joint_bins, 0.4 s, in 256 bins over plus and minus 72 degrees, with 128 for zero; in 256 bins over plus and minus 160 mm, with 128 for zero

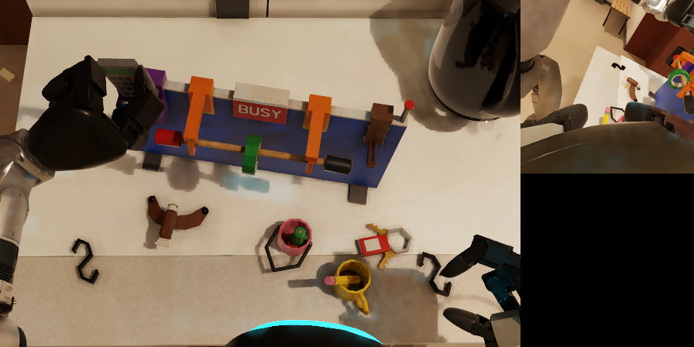R joints -31 -98 89 -5 28 -58 -37, 199 -170 187, -6 94 -32, 87 21 44, 33, tips -30 63 127, -28 104 123, -56 44 54. L joints -30 57 -18 23 96 -6 71, 388 206 253, 98 -10 -14, -7 -97 22, 42, tips 8 60 132, 5 110 136, 43 41 59. Camera 16 30 871, 40 2 -92, 10 -100 2

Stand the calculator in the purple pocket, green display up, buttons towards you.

128 128 128 128 128 128 128 80 128 128 128 128 128 128 128 128 128 126 131 118 131 125 135 130 73 128 128 128 128 128 128 128 128 128
